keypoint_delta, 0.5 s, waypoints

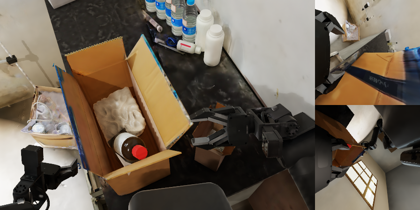R 46 651 300, -100 0 -8, -5 -77 64, 56. L -365 869 323, 13 58 80, 98 2 -18, 107. Camera 997, -6 87 50, 100 7 0

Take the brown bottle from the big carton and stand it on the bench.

R405424518548591493497580425
